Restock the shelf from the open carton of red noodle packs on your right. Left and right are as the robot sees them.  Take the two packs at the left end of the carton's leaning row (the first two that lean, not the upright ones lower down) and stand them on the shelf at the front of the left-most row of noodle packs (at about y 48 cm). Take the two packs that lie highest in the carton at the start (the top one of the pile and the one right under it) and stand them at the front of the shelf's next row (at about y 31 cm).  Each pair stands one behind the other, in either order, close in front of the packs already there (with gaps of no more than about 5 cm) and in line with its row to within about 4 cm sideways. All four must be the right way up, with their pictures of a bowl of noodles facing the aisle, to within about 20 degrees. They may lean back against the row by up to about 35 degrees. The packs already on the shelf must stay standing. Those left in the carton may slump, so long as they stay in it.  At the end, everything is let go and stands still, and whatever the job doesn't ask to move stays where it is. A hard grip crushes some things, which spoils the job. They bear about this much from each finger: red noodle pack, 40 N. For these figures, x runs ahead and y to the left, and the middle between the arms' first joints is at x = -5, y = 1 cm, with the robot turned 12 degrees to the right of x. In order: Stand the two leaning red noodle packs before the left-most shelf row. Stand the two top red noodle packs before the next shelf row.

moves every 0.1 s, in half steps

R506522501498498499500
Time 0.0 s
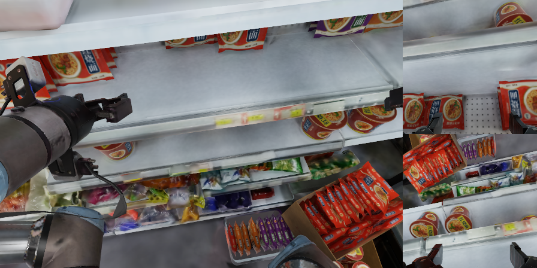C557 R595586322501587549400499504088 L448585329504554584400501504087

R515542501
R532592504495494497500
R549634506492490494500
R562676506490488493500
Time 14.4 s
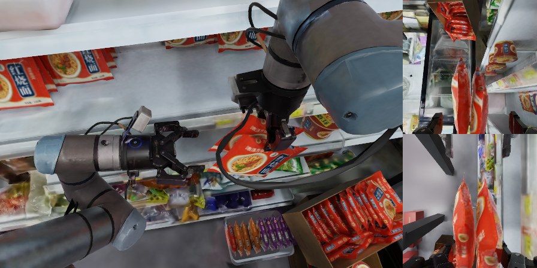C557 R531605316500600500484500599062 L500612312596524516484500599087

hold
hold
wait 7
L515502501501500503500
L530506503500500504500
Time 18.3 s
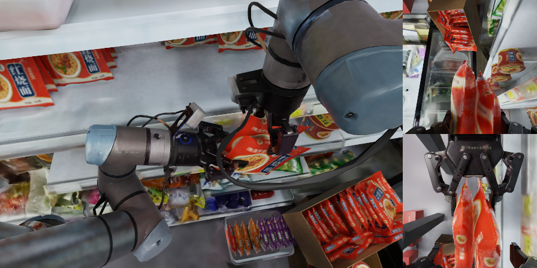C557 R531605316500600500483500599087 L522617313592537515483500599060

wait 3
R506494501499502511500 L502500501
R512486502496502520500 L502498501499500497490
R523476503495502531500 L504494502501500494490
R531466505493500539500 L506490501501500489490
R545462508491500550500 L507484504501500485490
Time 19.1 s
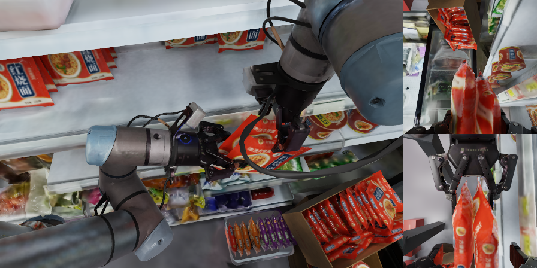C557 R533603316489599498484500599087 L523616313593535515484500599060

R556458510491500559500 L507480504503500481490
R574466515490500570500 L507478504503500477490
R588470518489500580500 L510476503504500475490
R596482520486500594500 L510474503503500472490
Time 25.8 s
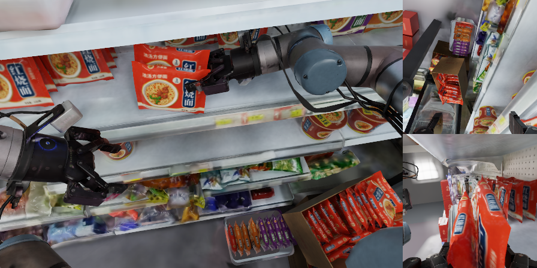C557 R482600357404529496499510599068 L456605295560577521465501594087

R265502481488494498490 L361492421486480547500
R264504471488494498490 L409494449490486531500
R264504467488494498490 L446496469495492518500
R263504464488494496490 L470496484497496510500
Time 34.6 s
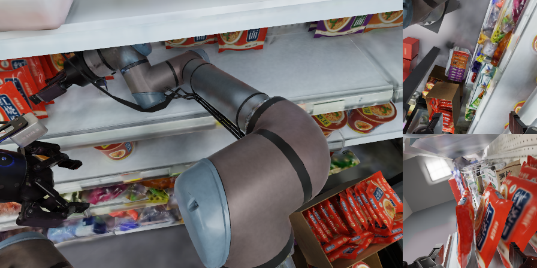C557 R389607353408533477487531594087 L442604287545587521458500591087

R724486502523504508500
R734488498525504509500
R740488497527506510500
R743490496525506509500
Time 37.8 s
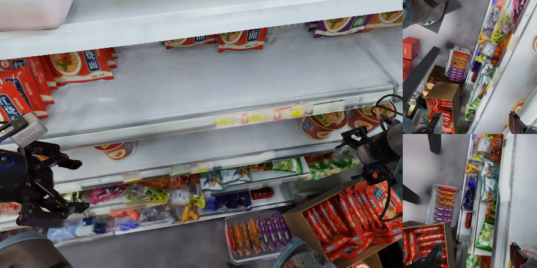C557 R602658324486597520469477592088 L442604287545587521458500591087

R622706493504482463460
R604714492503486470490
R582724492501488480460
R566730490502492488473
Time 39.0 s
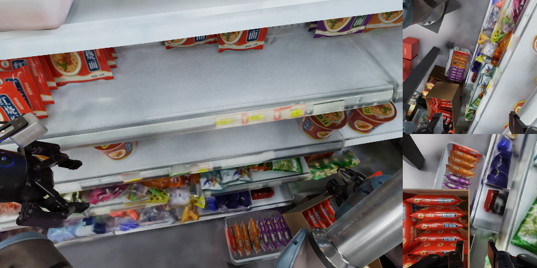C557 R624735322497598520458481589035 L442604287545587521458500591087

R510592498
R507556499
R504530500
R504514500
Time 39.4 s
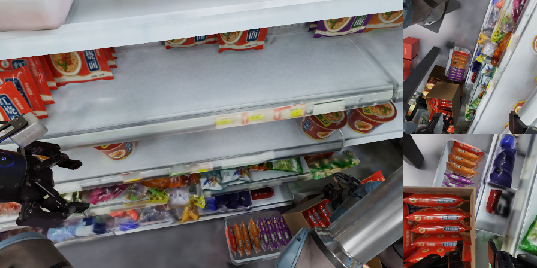C557 R625746322496598520458480588035 L442604287545587521458500591087

R504506502
R504502502
hold
hold
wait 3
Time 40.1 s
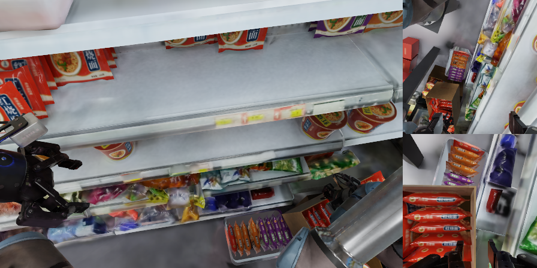C557 R625747322497598521458480588035 L442604287545587521458500591087

R500518504500500500482
R498538508500500500482
R497564514500498500482
R496586520
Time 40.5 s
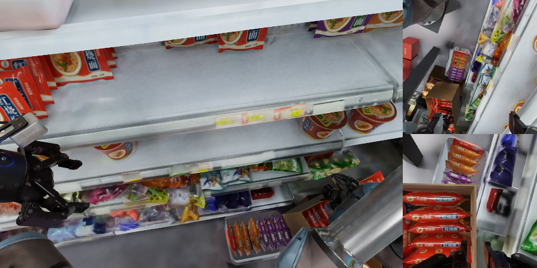C557 R626750323497598521458480588021 L442604287545587521458500591087

R495600522500498500493
R496608525
R495598527
R495586527
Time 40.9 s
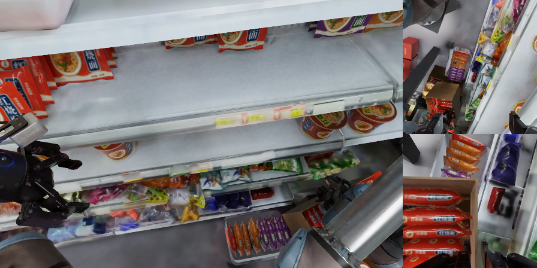C557 R625762326497598521457480588017 L442604287545587521458500591087

R493564530
R494544533496500500500
R493530535
R492522536494500499500
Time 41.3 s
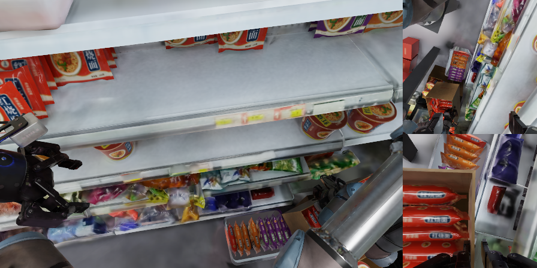C557 R625768330497598520457481588017 L442604287545587521458500591087

R492518536494500499500
R492516536494500499500
R492516536494500499500
R492516536494500499500
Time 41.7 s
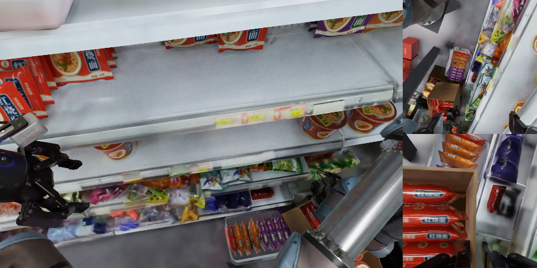C557 R624770334497598518457483589017 L442604287545587521458500591087

R492516536493500501500
R492516536491500500500
R495512527494500499500
R495508518
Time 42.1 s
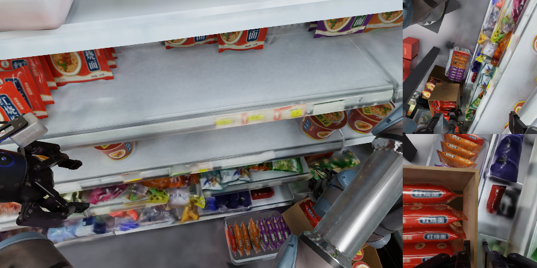C557 R624772338498599515457486589017 L442604287545587521458500591087

R497504510
R497502505
hold
hold
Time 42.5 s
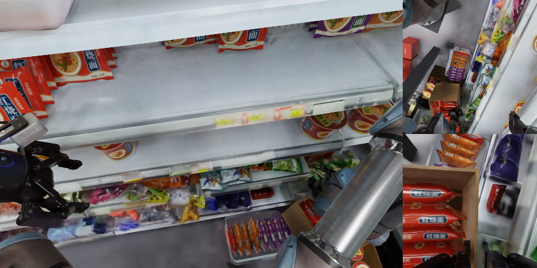C557 R623772339498599514457486589017 L442604287545587521458500591087

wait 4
R499502506
R497502514
R498502521
R497500526
R497500528
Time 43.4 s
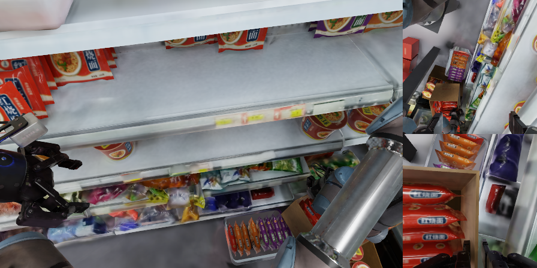C557 R623773341498599514457487589018 L442604287545587521458500591087

R496500532
R500500500
R500500500
R501500494
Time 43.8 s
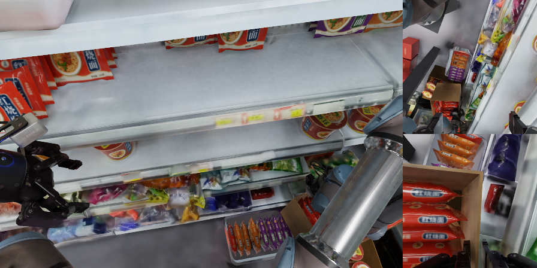C557 R622773343498599514457487589018 L442604287545587521458500591087

R502500496
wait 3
R501498507
R499498515
R497498523
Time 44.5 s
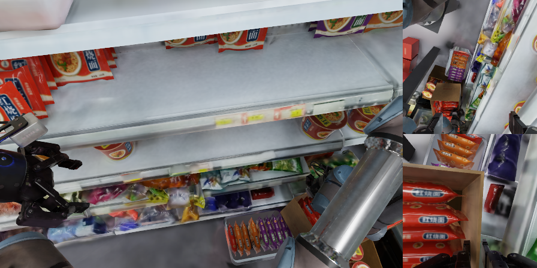C557 R622773343498599514457487589018 L442604287545587521458500591087

R496500529
R498480521
R498460512
R503432499
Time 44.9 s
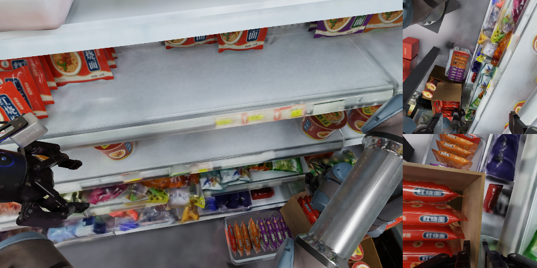C557 R622772345498599514457487589018 L442604287545587521458500591087

R503408490
R518398475502490496500
R532396461506482494500
R563392441513460484500
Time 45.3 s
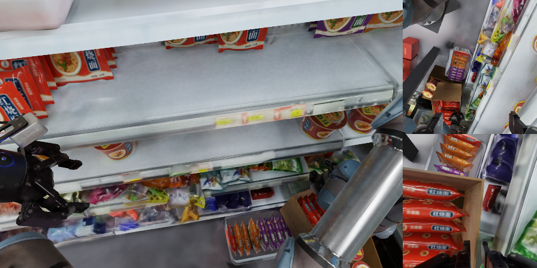C557 R624761342498599515454486588018 L442604287545587521458500591087

R590390421519442478500
R617384404527424471500
R636380389531410464500
R655390381534402462500
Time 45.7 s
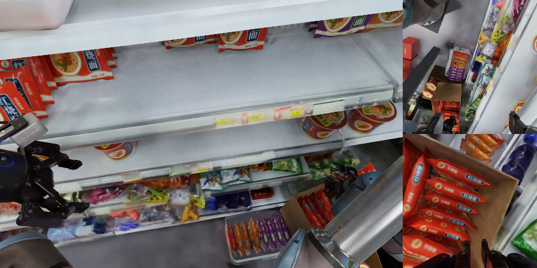C557 R636748331503597524430484569018 L442604287545587521458500591087

R667402374535398460500
R680432372535398460500
R691458371535400460500
R703492371533402459500
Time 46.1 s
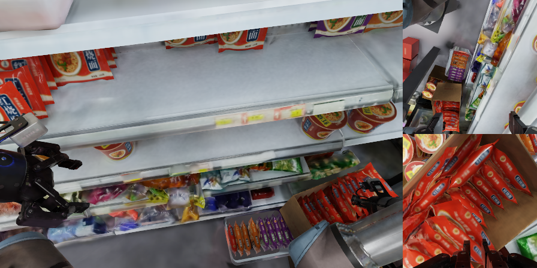C557 R652740320504593537409488539018 L442604287545587521458500591087

R709520372532406461500
R718542372532408461500
R718560372531410462500
R706566381530416466500
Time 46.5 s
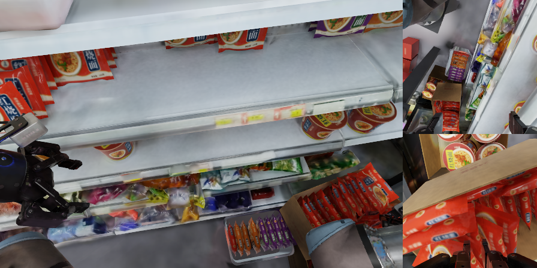C557 R676742306501587549400500502018 L442604287545587521458500591087

R693568390528422469500
R661574420522438476500
R631578445519452481500
R597586479512468486500
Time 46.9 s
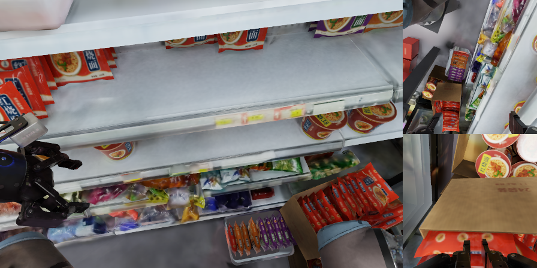C557 R699752294494581558405514471017 L442604287545587521458500591087

R572594505509480491500
R555600525505488496500
R542604536501494498500
R531594539
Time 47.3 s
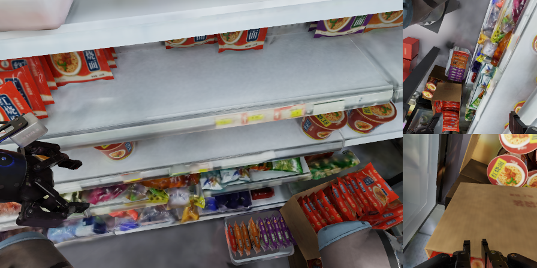C557 R707763295492580560408517465017 L442604287545587521458500591087

R525584538
R517560527
R511538517
R506522510
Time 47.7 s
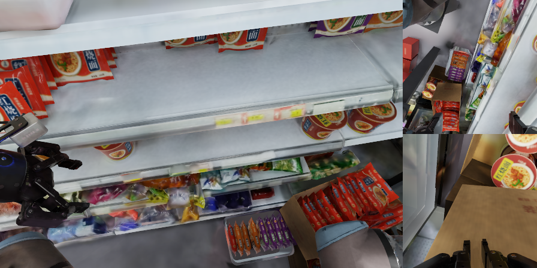C557 R709772299492580559408517465017 L442604287545587521458500591087

R503510506
R503504504
hold
hold
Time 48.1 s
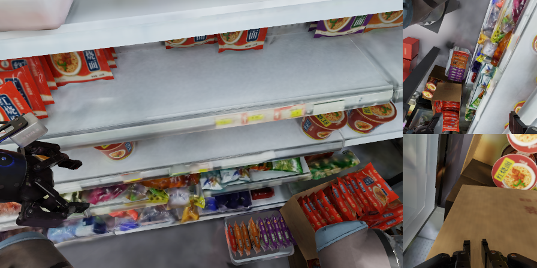C557 R710772299492580559408517465017 L442604287545587521458500591087

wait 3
R496500512503498499500
R492502523
R493502530
R495502536
R499500536
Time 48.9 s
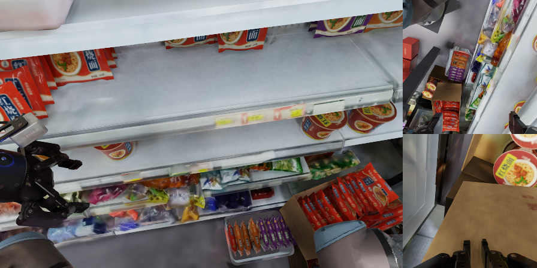C557 R709773302492580560408518464017 L442604287545587521458500591087

R502500535
R504500534
R504500534
R502500526
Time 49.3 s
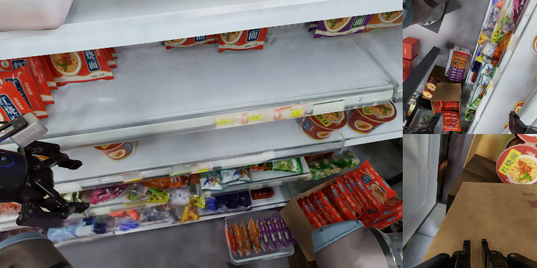C557 R710773306492580560408518464017 L442604287545587521458500591087

R501500519
R499500511
R499500506
R498500504
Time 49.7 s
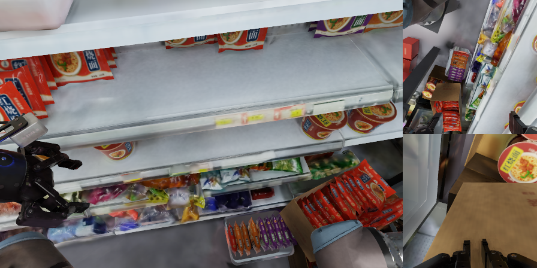C557 R710773308492580560408518464017 L442604287545587521458500591087

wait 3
R493482492
R487464482
R478432465
R473402449
R458384448502502496540
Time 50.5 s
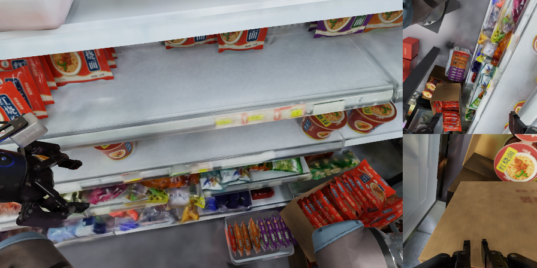C557 R708766305492580560408518464017 L442604287545587521458500591087

R442374451502502492540
R406374481502504479540
R375378513505504466540
R349384541505506453540
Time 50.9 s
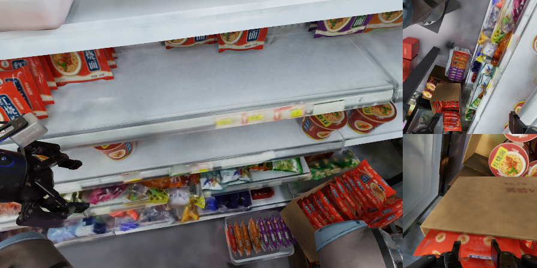C557 R698752301498579561409524466050 L442604287545587521458500591087

R328388562507506445540
R323394576506506442531
R324398583507506440530
R352430593507504445523
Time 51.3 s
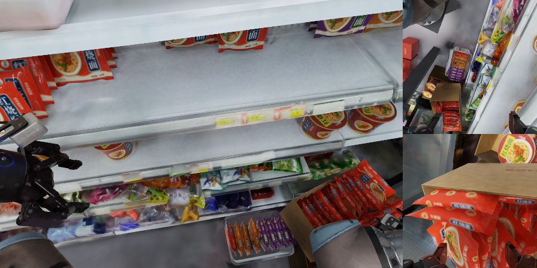C557 R677740310518576562417546469082 L442604287545587521458500591087

R385456604508504447510
R435494613507504456500
R475526618506504463500
R503540604506502472500
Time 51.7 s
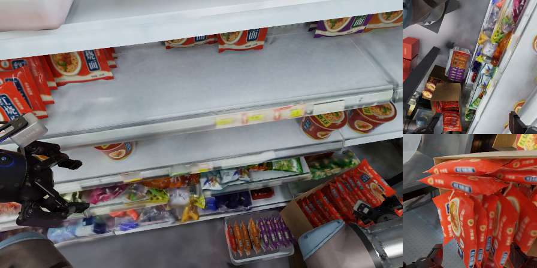C557 R668738323533569564427562471088 L442604287545587521458500591087

R515544590505502478500
R514534562503502486500
R511522540502500492500
R505512521
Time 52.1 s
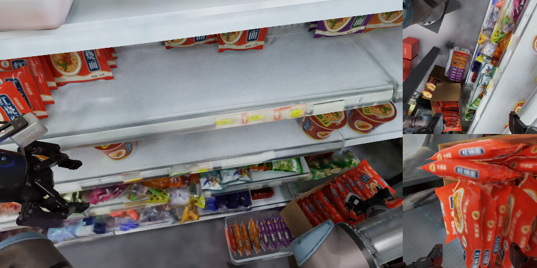C557 R670743331539566565431567473088 L442604287545587521458500591087

R502506510
R500502504
hold
hold
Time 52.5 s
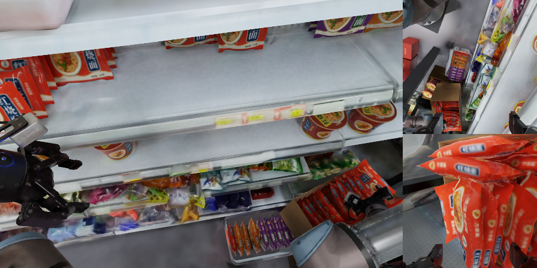C557 R670743332539566565432568472088 L442604287545587521458500591087

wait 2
R507510499
R513520500498498499500
R524530506
R533538511
R535538514
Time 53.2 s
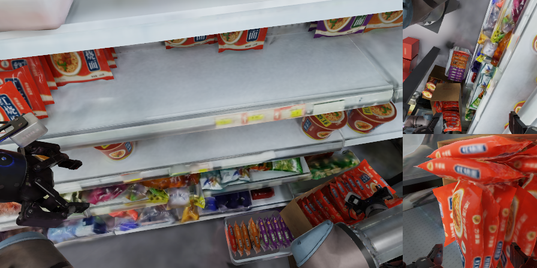C557 R672746333539566565432568472088 L442604287545587521458500591087

R537536515
R527526512
R519518508
R509510505
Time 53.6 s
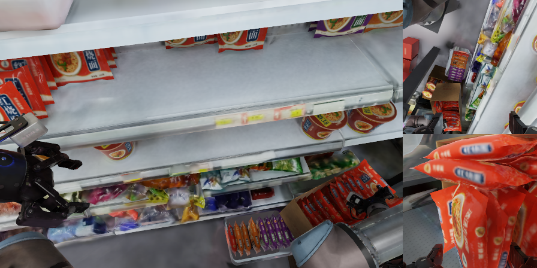C557 R676750335539566565432568471088 L442604287545587521458500591087

R504506502
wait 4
R502502501
R504502502
R504504502
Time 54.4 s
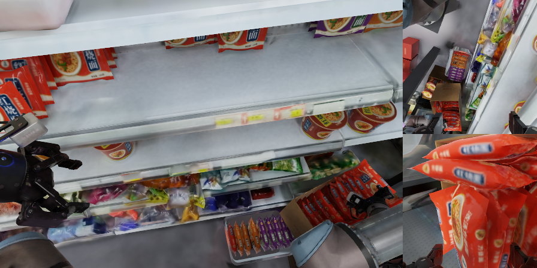C557 R676750335538566565432568471088 L442604287545587521458500591087

R505504503
R505504503
R505504503
R505504503
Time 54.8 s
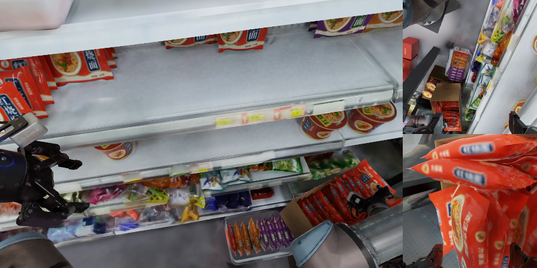C557 R677751335538566565432568471088 L442604287545587521458500591087

R505504503
R506504501
R506504501
R506504501
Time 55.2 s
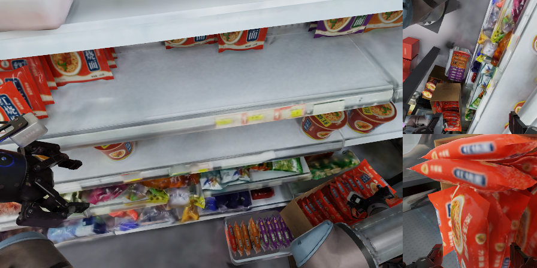C557 R677751336538566565432568471088 L442604287545587521458500591087

R506504501
R505504503
R505504503
R507504504
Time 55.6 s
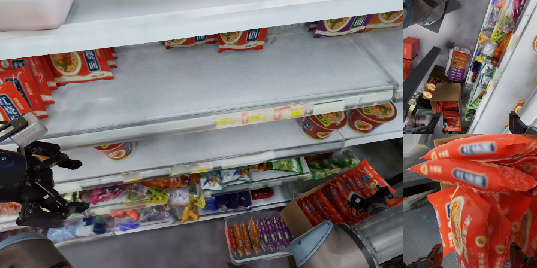C557 R678752336538566565432568471088 L442604287545587521458500591087

R507504504
R507504504
R500500500
R500500500
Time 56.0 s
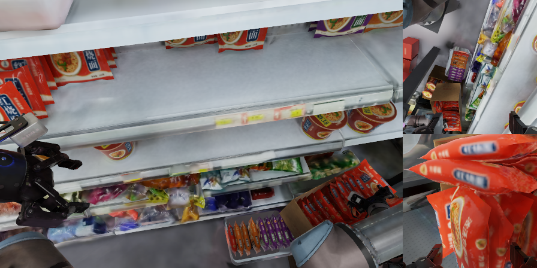C557 R678753336538566564432568471088 L442604287545587521458500591087

R498498499
R497496496
R497496496
R499496497
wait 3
R498494499500500500492
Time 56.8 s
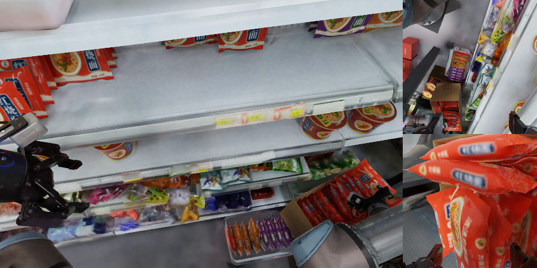C557 R678752336538566564432567471088 L442604287545587521458500591087

R495492497500500500492
R496492498500500500460
R496494498500500500460
R500496500501500498460
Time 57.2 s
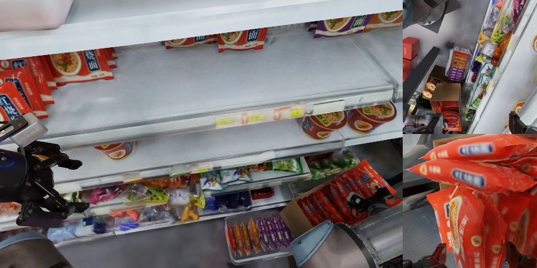C557 R677752335538566564432567471080 L442604287545587521458500591087

R500498500500500500460
R502498501501500498460
R502498501500500500460
R502498501500500500460
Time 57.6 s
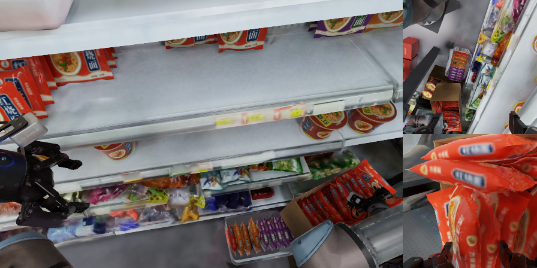C557 R677752335538566565432567471064 L442604287545587521458500591087

R502500501500500500460
R502500501500500500460
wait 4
R490482497
R480464494
R465440488499502502490
